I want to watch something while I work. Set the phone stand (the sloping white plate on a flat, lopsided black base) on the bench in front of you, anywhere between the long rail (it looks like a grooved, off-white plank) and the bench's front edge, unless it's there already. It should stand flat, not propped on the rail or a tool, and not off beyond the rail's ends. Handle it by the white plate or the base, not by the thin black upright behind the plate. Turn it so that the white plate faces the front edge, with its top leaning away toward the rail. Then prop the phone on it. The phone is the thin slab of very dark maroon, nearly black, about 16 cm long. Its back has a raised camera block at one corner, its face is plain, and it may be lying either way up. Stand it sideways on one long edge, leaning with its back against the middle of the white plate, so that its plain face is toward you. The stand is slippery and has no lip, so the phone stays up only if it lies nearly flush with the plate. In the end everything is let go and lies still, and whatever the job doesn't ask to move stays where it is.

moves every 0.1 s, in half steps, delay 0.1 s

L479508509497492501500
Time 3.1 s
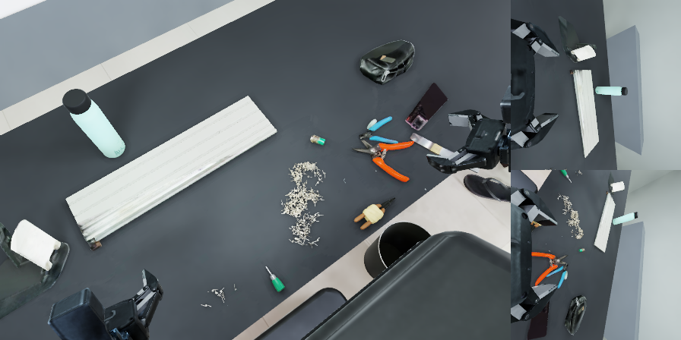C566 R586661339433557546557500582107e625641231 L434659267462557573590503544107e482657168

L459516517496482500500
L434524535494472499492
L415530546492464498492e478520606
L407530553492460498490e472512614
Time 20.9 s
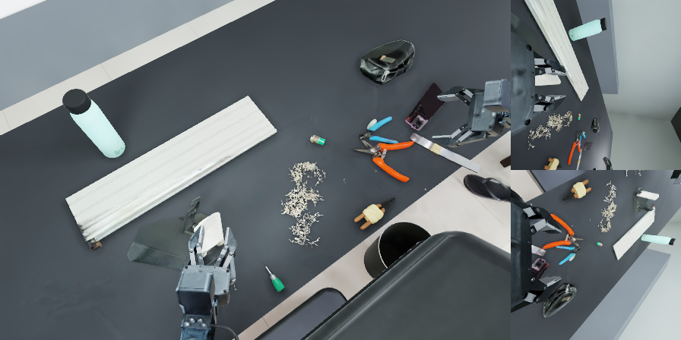C566 R599672360439572533507463593083e640630256 L477662289518522596598503481038e439634159

R530522547509474473500 L482488495519544508500
R528522546507474470500 L482482500515546515500
R526522545505474469500 L481482501510544523500
R526518545502476470500 L482480504506544528500
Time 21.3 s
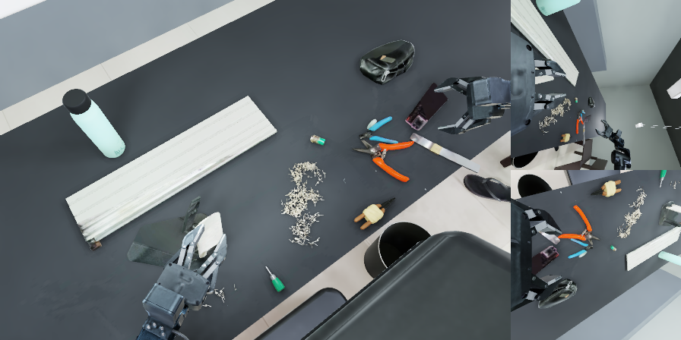C566 R604676367448581527484460590082e643624268 L476660288546517587587513452037e433628160

R525518543499478468500 L484480505502544530500
R525516543497478467500 L483478507501542532500
R523516542497476467500 L484480505499542531500
R525516543500476466500 L486478506499542531500e484502544
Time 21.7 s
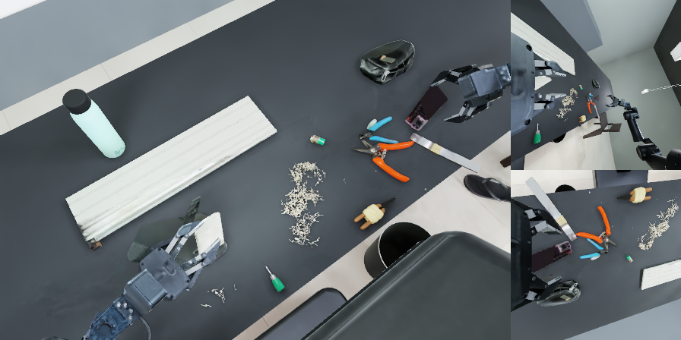C566 R610681376467593518458468585082e642614285 L475657287570532564557530423037e427626168

R525516543500478466500 L487478507502542530500e487508550
R526516541498478465500 L486474509503542529500
R525514543498478465500 L487476507502542530500
R527512543500478466500 L489476508502542530500
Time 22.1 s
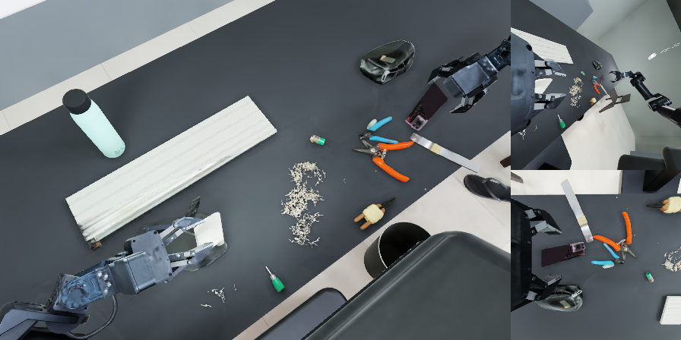C566 R615685383485598513441481578082e639608297 L473654286578546543526538411037e425626178

R526510545500478466500 L489476508502544530500
R511522540500482473500 L489476508503544529500
R490534536502484483500 L489476508501542528500
R488536519501488489500 L492482507500536525500
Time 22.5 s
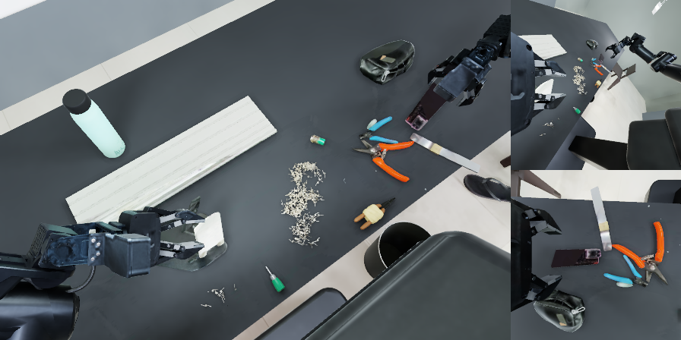C566 R621691389507599511427497568082e631609306 L472651286576563516487539409037e423625191

R486532509501494494500 L494482508502530522500
R494522503 L495488504502520514500
R495518502499498497500 L497492505501512507500
R499506502 L498498504500506504500
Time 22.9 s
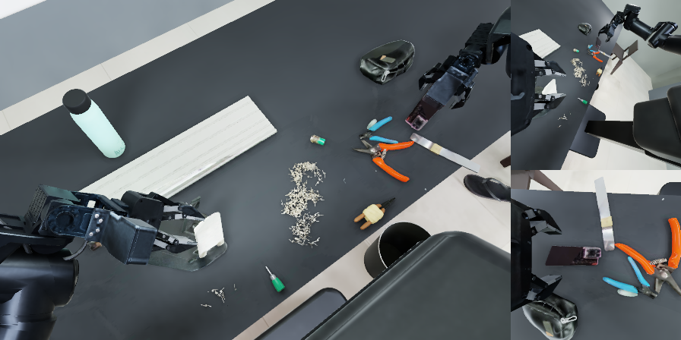C566 R620696390511599512425500566082e626613308 L471649286570571505469537412037e422624200

R496502500 Le494490503
Le494490499
hold
hold
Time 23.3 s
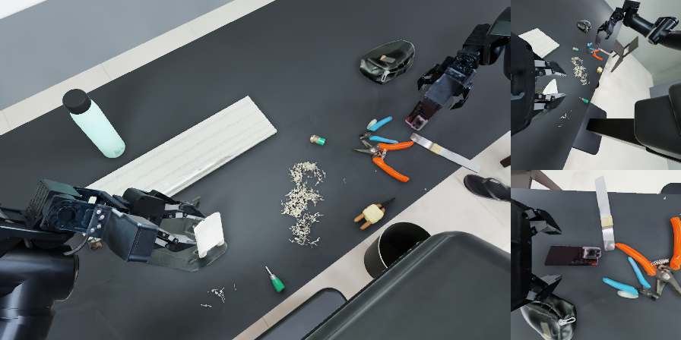C566 R619697390511599512425500566082e625614308 L471648287569572504468537413037e422623201

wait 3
R496522498
R491544495
R487558491499498502494
R489556494499498502494
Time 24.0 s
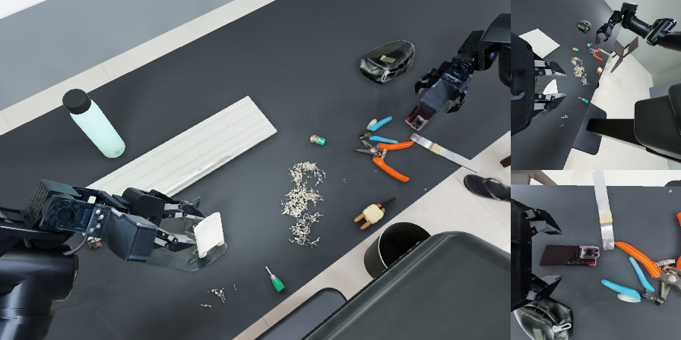C566 R619705389510599512424500565079e623617309 L471648287569572504468537413037e422623201

R495542497498500499493
R493530501
R493514501
R496506500
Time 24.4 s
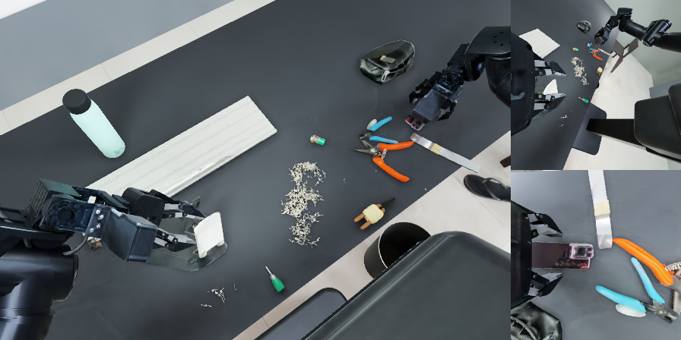C566 R618710389511599512424500565074e619619310 L471648287569572504468537413037e422623201

hold
hold
hold
hold
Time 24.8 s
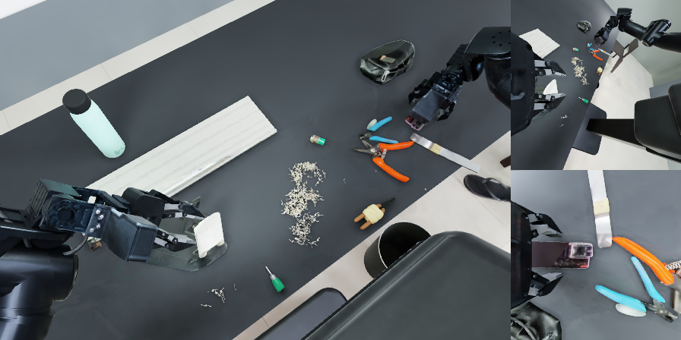C566 R618710389511599512424500565074e619619310 L471648287569572504468537413037e422623201

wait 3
R500502500500500500492
R500504500500500500492
R498502499500500500470
R498500499500500500474
R501502498500500500482
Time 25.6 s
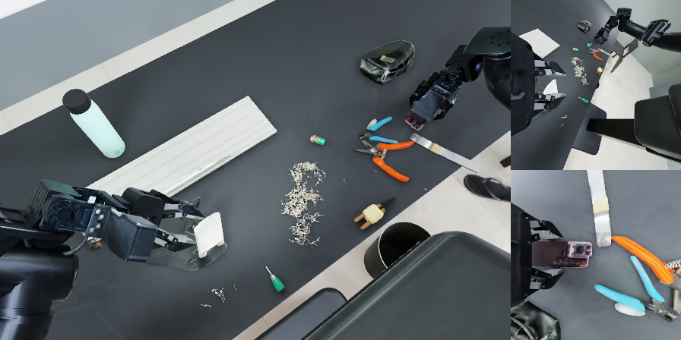C566 R617710389511599512424500565055e619619310 L471648287569572504468537413037e422623201

R502504496500500500487
R502504496500500500487
R502504496500500500487
R502504496
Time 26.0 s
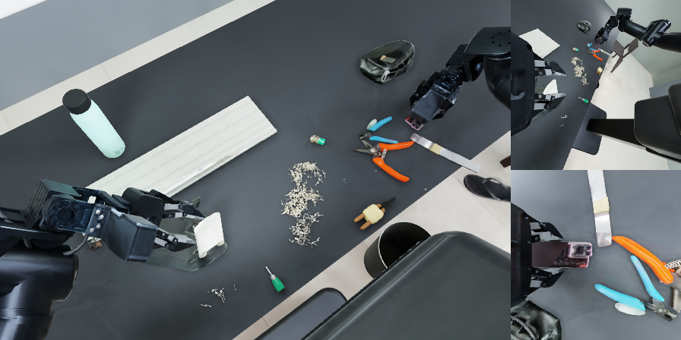C566 R617710389510599512424500565055e619619310 L471648287569572504468537413037e422623201

R502504496
R502504496
R502504496
R502504496
R502504496
R502504496
R502504496
R502492496
R502478496
R504460502
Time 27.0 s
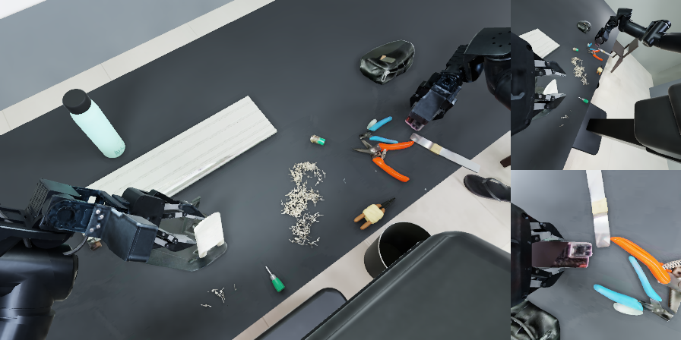C566 R617708388510599512424500565056e621618309 L471648287569572504468537413037e422623201

R504450505
R505454503
R505458503
R505476503
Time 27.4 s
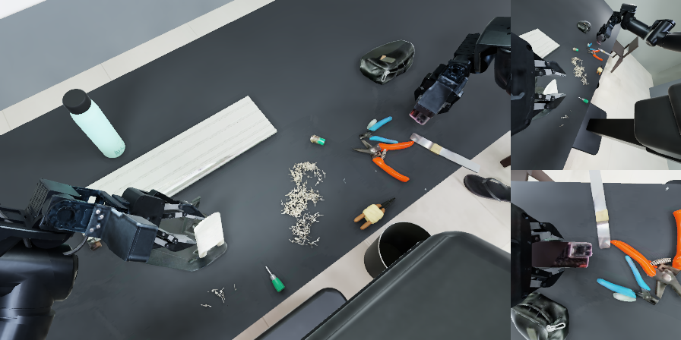C566 R617700389510599512424500565056e625616308 L471648287569572504468537413037e422623201

R503488504
R502496501
R501496503
R503494504
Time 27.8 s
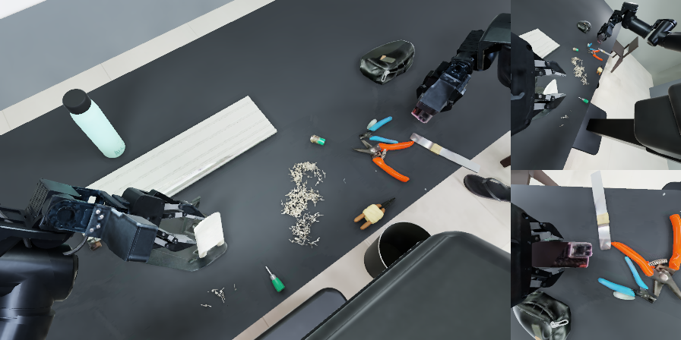C566 R617700388510599512424500565056e626615307 L471648287569572504468537413037e422623201

R503494504
R501496503
hold
hold
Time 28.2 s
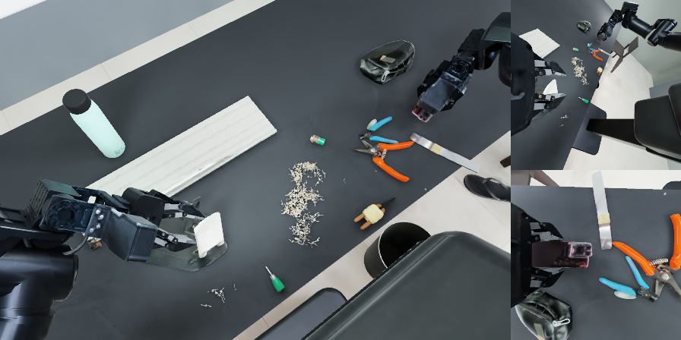C566 R618699389510599512424500565056e627614306 L471648287569572504468537413037e422623201

hold
R483492484499494506490 L501498498
R467486469499488511490 L501496498501502498500
R448478444497476514490 L501496498
R431474421495468518490 L501496498501502498500
R425470411496466521490 L503496499502502496500e491484500
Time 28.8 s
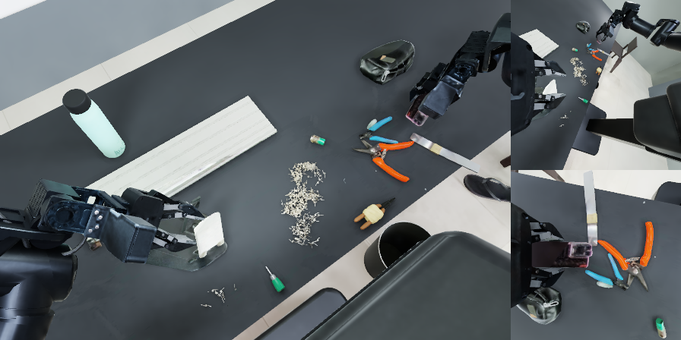C566 R604693380495599512416489553056e634608303 L471648286570571504467538413037e422622201

R427474406494464520490 L503496499e489482499
R429476402493462517490 L499496497502502501500
R424478399494464520490 L504494497504504497500
R419476404494468524490 L504494497502504496500
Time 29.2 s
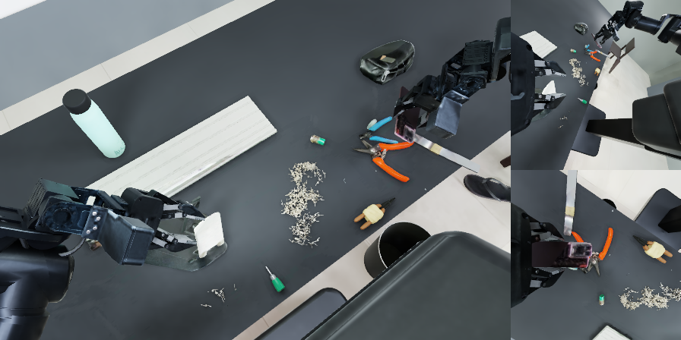C566 R587686362477597506408476530056e641600298 L472647286572570504466540415037e421620201

R414470410495468527490 L503494499502504496500
R411464415498466526490 L505494498
R411464415498466526490 L504494497502504496500e493486501
R411464415498466526490 L504492497e493484501
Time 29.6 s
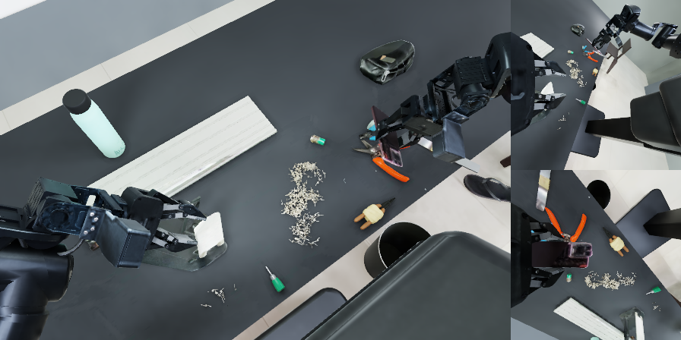C566 R569679344459591496409459509056e643604293 L473645286574567503465542416037e421620201

R411462415498466526490 L498496499501502498500
R411462415495466527490 L503494499
R411462415493464526490 L504496497501502498500
R412462418494462524490 L505496498502504496500
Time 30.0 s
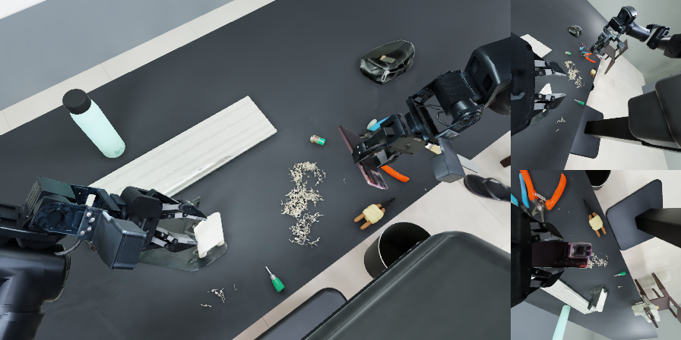C566 R548671324443580478421440487056e641603296 L473644286575566503465544417037e420618202

R413462416495462522490 L505496498
R415462417495462522490 L503496499501502498500e495490502
R413458421497462523490 L504496497e495488502
R397450421496462529490 L501496498503502499500
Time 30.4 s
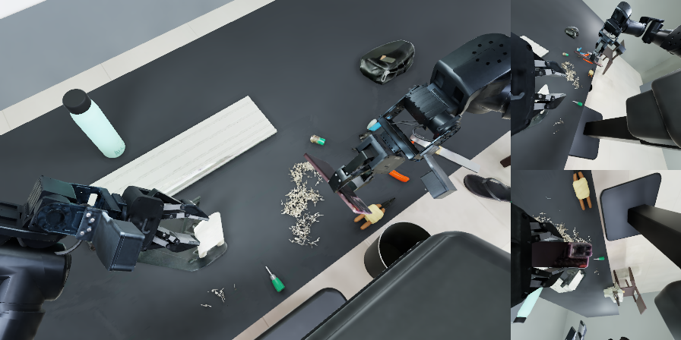C566 R535666308442572461433431472056e634605303 L473643285576565502464545418037e420618202

R391446420494464533490 L501496498
R397450421495464531490 L501498498
R401452417493464530490 L503498499501502498500
R407454420492464528490 L503496499
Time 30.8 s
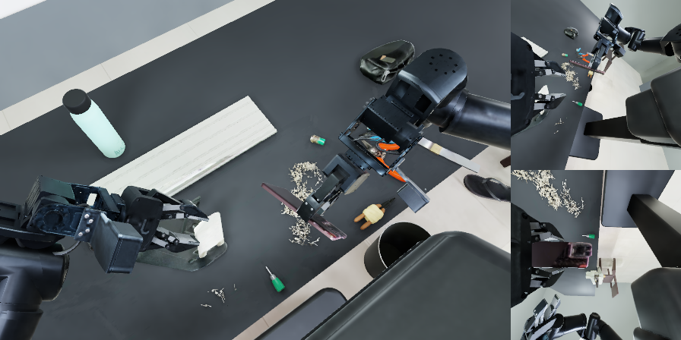C566 R515657291441557443457418461056e619624305 L474643285577564502464546419037e419617202

R412458422493466526490
R427464437496472521490 L501498498501502498500
R443470450496478516490
R464480470496486512490 Le495488502
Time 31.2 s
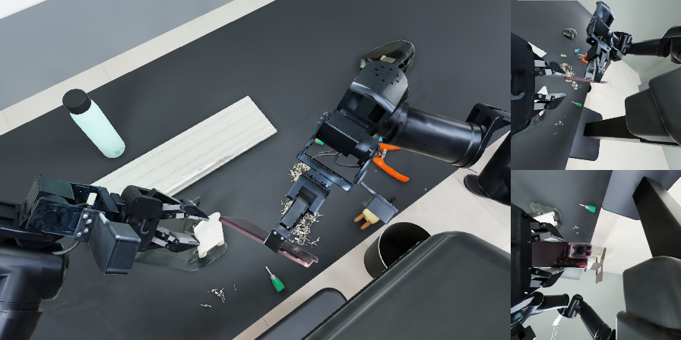C566 R501650278447547430477412458056e602634308 L474642285577564502463547420037e419617202

R477488479498492508490 L503500499e495486502
R489494490
R496496495e498492508
Re500490509
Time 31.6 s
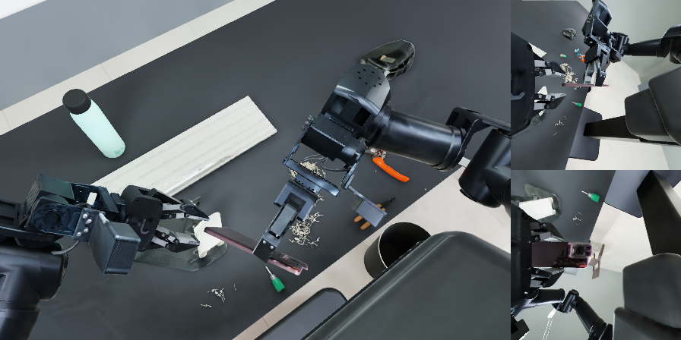C566 R498649276448545427482411458055e597635308 L474642285577564502463547420037e419616202

hold
hold
hold
hold
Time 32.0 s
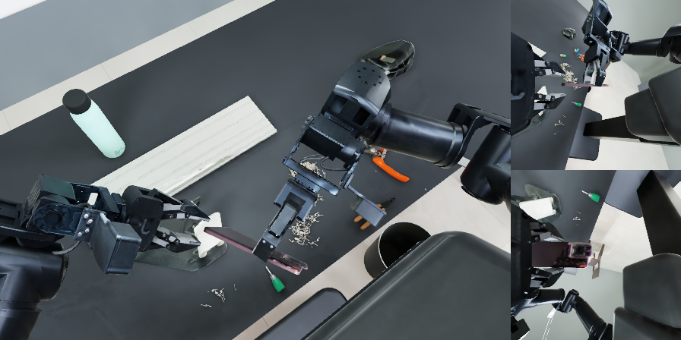C566 R499649276448545428482411458055e597635309 L474642285577563502463547420037e419616202

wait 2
L516512499
L531526501
L543536500500502500493
L546538499500502500493
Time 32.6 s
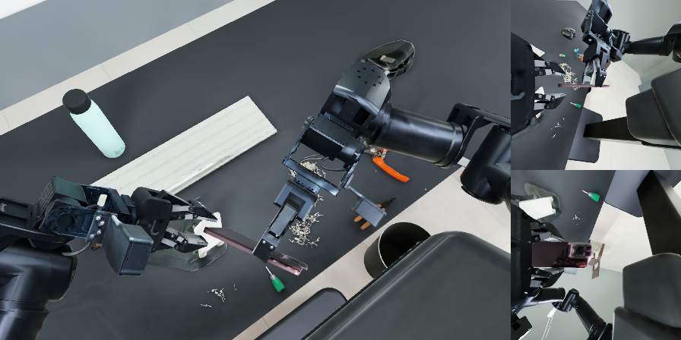C566 R498649276448545427482411458055e597635309 L480647286577564503463548421033e420618203

L537532499
L526524498
L514512498497500501470
L505506498497500501470
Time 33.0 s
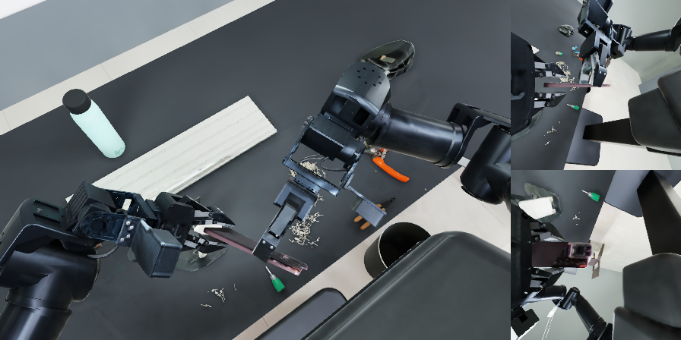C566 R498649276448545427482411458055e597635309 L484650285577564502463547420019e421620204

L500502500500500500482
L500500500500500500492
L500500500500500500493
L500500500500500500493
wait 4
R501500498498500499517
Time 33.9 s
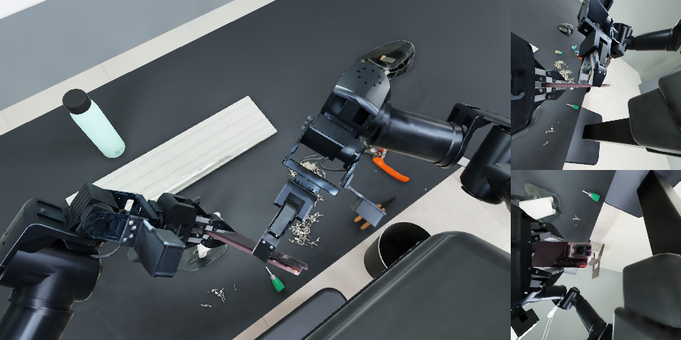C566 R498649276448545427482411458057e597635309 L485651285577564502463547420008e421620204

R501500498498500499517
R502502501501500498513
R501504503
hold
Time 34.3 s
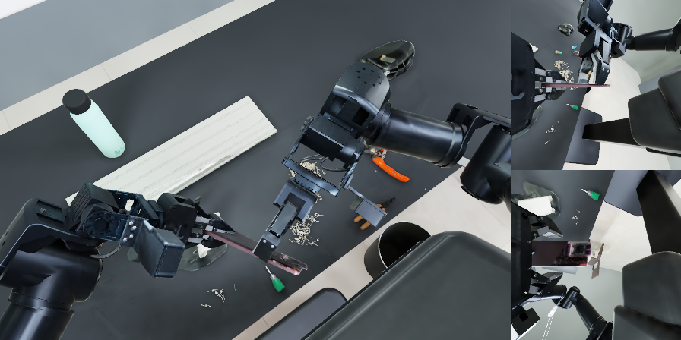C566 R499649276448545427482411458071e598633310 L485651285577564502463547420008e421620204

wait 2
R514490521500500500506
R530476543500500500506
R536468560502502501507
R538466561
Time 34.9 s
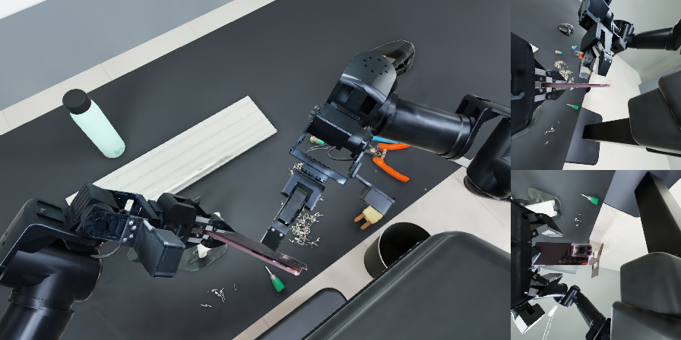C566 R504645282448544427482411459077e600631312 L485651285577564502463547420008e421620204

R521480538
R505494516
R500500500
hold
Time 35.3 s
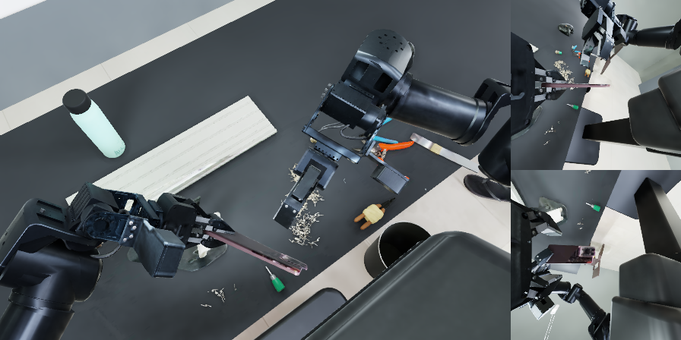C566 R506642287448545428482411458079e602627314 L485651285577564502463547420008e421620203

hold
L492514498491490500493
L482528495480478499493
L474542489470466498493
L472550485462460498493
L468556483461460497493
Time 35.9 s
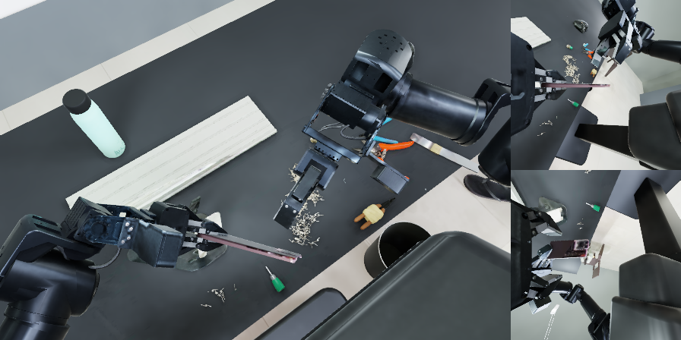C566 R506642287448545428482411458079e602626314 L479658284576564506483529406008e420619198

Re503486508 L468556483462460498493
Re504484509 L467558485462458500493
L468556483461458497493
L465558484461458497493
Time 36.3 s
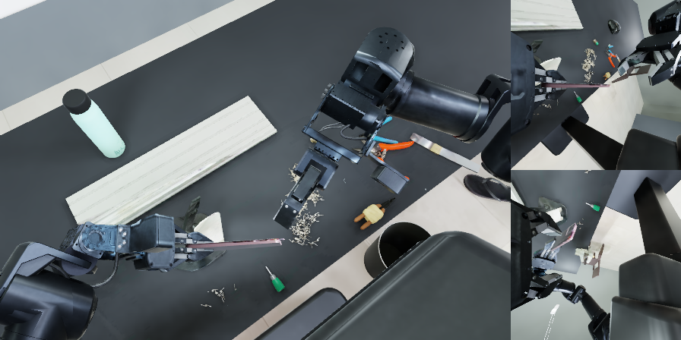C566 R506642287448545428482411458079e603625315 L472670282575566511514501401008e419619192

L462562482462458500493
L463570485462460498493
L463576485462460498493e513524498
L477578492471468499493
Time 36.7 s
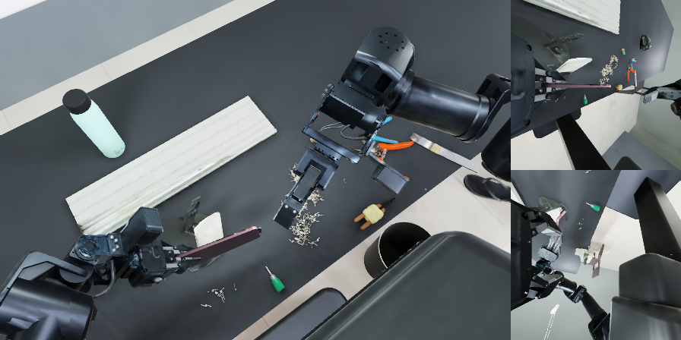C566 R506642287448545427482411458079e603625315 L464685278571569514543474413008e420621190

Re503486508 L491576500481478497493
Re504484509 L499558502488488498493
L500538500493494501493
L499516502
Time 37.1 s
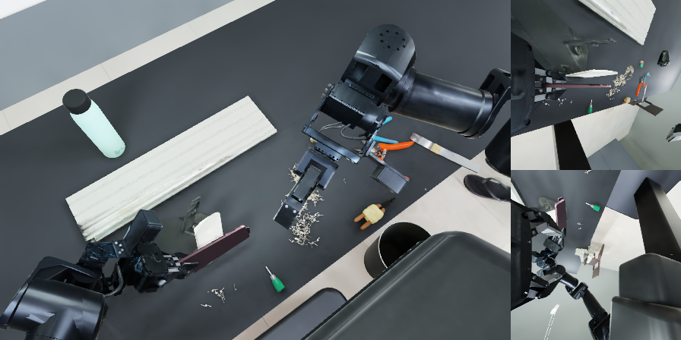C566 R506642287448545428482411458079e604623316 L463696279570570515551466421008e423625192

L500506500
hold
hold
hold
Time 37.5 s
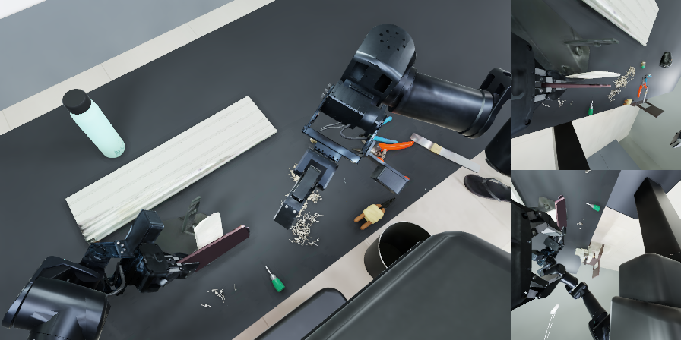C566 R506642287448545427482411458079e604623316 L463697279570570515552466422008e423626192

hold
hold
hold
L499504502
L498508504
